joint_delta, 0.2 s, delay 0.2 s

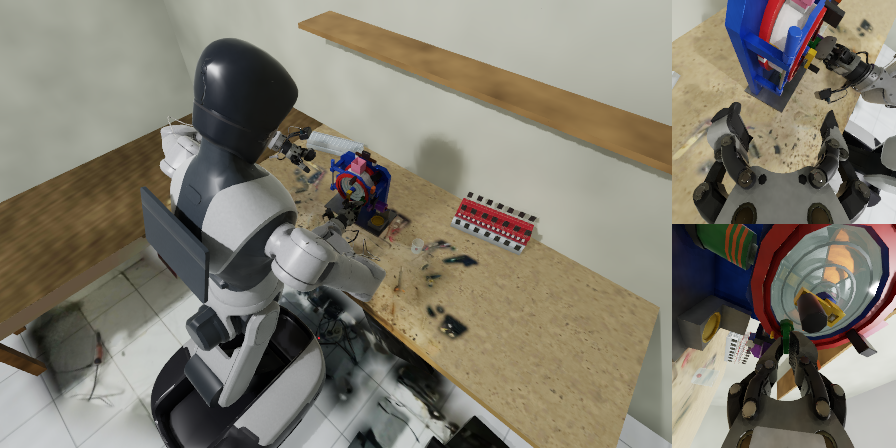R joints -43 -71 -3 -79 -150 -2 71, 502 -26 145, 100 9 1, -5 48 88, 8. L joints 50 -26 -46 -93 16 -36 -27, 472 222 231, 40 -75 -53, -81 -56 18, 99. Camera -269 -590 1164, 47 43 -77, 67 -74 0

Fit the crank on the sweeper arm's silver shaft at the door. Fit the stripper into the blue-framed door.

R473500539498535639474492 L500500500500500500500501
